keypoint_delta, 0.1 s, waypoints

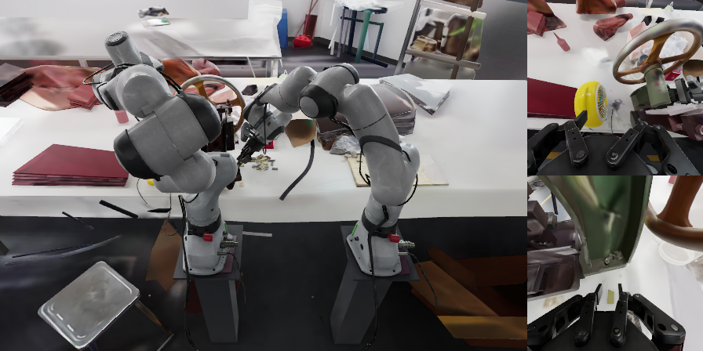R -115 936 1173, -63 78 -1, 0 1 100, 36. L -409 599 1072, 3 89 45, 100 -4 1, 88. Camera 966, 0 66 75, 100 0 0

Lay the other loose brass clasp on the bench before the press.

R502497500497498498497496507
